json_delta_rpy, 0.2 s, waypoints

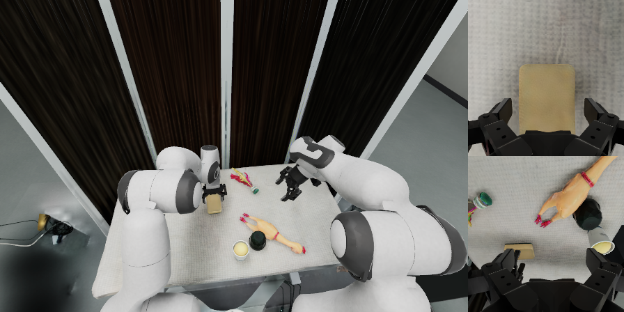R 490 -165 250, -7 50 -87, -99 -14 0, 85. L 560 144 51, -20 -4 -98, -19 98 0, 85. Camera -117 54 1071, 71 -1 -71, 2 -100 3

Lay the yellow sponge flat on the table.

{"right": {"position": {"x": 0.2, "y": -0.1, "z": -0.1}, "rotation": {"roll": -0.1, "pitch": 0.0, "yaw": 0.0}}, "left": {"position": {"x": 6.6, "y": -0.9, "z": -25.1}, "rotation": {"roll": 0.2, "pitch": -0.1, "yaw": 0.0}}}
